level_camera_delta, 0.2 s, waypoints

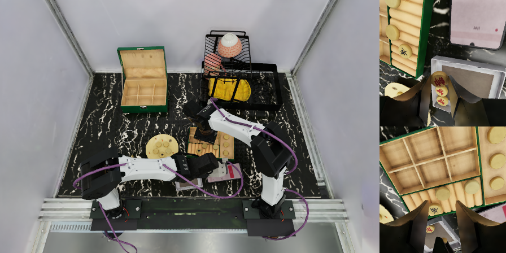R 56 878 443, 12 94 31, 94 0 -35, 40. L 17 897 331, 35 82 45, 12 43 -89, 24. Camera 950, -1 86 51, 100 1 0

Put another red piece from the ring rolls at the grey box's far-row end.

R500503499499500500501 L501502501500500500489
